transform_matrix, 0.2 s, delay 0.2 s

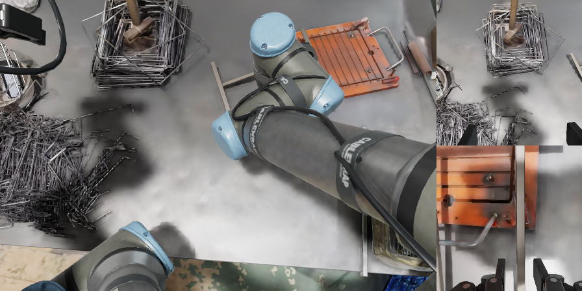R 536 -85 54, 22 -15 -96, -92 -36 -16, 32. L 379 333 416, 48 -2 -88, -1 -100 1, 88. Camera 64 -12 775, 41 8 -91, 9 -99 -4
right matrix: 0.323 -0.921 0.220 0.536 -0.922 -0.358 -0.146 -0.085 0.213 -0.155 -0.965 0.054; gripper: 0.032
left matrix: 0.880 -0.008 0.475 0.379 -0.001 -1.000 -0.015 0.333 0.476 0.013 -0.880 0.416; gripper: 0.088

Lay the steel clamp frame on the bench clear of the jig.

right matrix: 0.322 -0.921 0.220 0.540 -0.920 -0.359 -0.154 -0.088 0.221 -0.153 -0.963 0.035; gripper: 0.024
